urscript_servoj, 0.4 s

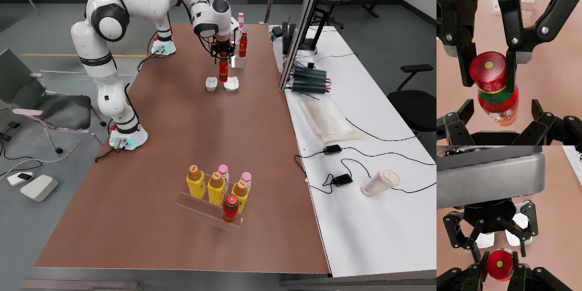R joints 20 5 10 -110 32 130 -71, 528 -128 335, 6 53 -85, 99 -11 0, 36. L joints -3 49 -58 -91 17 153 41, 523 -116 268, 4 -69 -72, -100 -2 -4, 81. Camera 534 -1246 930, -2 59 -80, 100 4 0
servoj([0.3431, 0.0936, 0.1728, -1.9204, 0.5524, 2.2643, -1.2380]) # right
rq_move(148) # right
servoj([-0.0458, 0.8471, -1.0117, -1.5810, 0.2896, 2.6710, 0.7086]) # left
rq_move(12) # left

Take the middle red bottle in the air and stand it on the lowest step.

rq_move(255) # right
servoj([-0.1244, 0.9100, -0.9770, -1.4740, 0.2797, 2.6506, 0.6959]) # left
